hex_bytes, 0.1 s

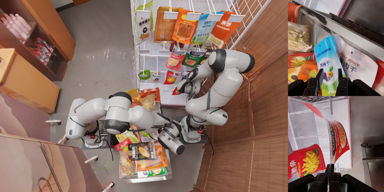R 370 1167 663, -12 95 27, -16 25 -95, 3. L 131 1184 217, -29 82 49, 43 57 -70, 32. Camera 1275, 1 91 42, 100 -1 0

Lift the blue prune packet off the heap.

8177E480F8147F67FFFFA8037FE804800800800A37
